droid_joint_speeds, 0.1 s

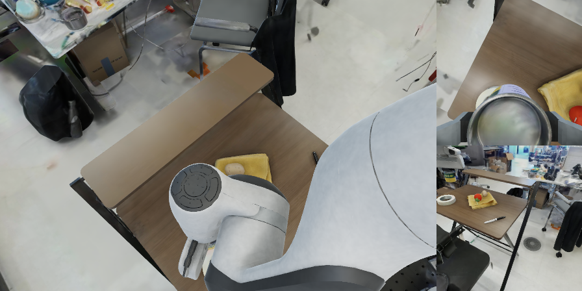R joints 22 29 8 -128 -7 156 48, 458 274 174, -3 1 -100, 52 -85 -2, 63. Camera 349 324 812, 36 -29 -89, -64 -77 -1

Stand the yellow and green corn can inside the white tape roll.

[0.22, 0.37, -0.10, 0.00, -0.14, 0.34, 0.13, 0.27]
